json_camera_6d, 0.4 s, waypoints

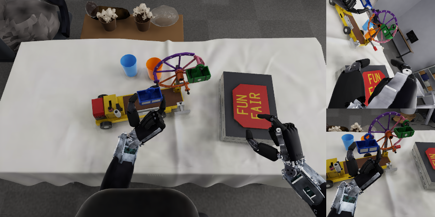R 255 45 608, -61 -60 51, 37 -79 -48, 45, tips 28 7 146, 17 74 142, 2 26 75, -14 30 76, -32 34 79. L -40 -33 651, 14 -93 -34, 95 3 31, 71, tips -16 1 143, -7 94 137, 6 33 70, 22 35 69, 39 39 69. Camera 772, 0 -42 -91
{"right": {"position": [0.255, 0.045, 0.608], "rotation": [-0.695, 0.106, -0.711, 0.374, -0.791, -0.483], "gripper": 0.045, "thumb": [0.028, 0.007, 0.146], "index": [0.017, 0.074, 0.142], "middle": [0.002, 0.026, 0.075], "ring": [-0.014, 0.030, 0.076], "little": [-0.032, 0.034, 0.079]}, "left": {"position": [-0.040, -0.033, 0.651], "rotation": [0.281, 0.373, -0.884, 0.949, 0.031, 0.315], "gripper": 0.071, "thumb": [-0.016, 0.001, 0.143], "index": [-0.007, 0.094, 0.137], "middle": [0.006, 0.033, 0.070], "ring": [0.022, 0.035, 0.069], "little": [0.039, 0.039, 0.069]}}

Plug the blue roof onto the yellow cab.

{"right": {"position": [0.255, 0.045, 0.608], "rotation": [-0.694, 0.106, -0.712, 0.375, -0.791, -0.483], "gripper": 0.050, "thumb": [0.028, 0.008, 0.146], "index": [0.017, 0.073, 0.142], "middle": [0.002, 0.026, 0.075], "ring": [-0.014, 0.030, 0.076], "little": [-0.032, 0.034, 0.079]}, "left": {"position": [-0.088, -0.028, 0.603], "rotation": [0.528, 0.582, -0.619, 0.746, 0.031, 0.665], "gripper": 0.026, "thumb": [-0.016, 0.001, 0.143], "index": [-0.007, 0.094, 0.137], "middle": [0.006, 0.033, 0.070], "ring": [0.022, 0.035, 0.069], "little": [0.039, 0.039, 0.069]}}
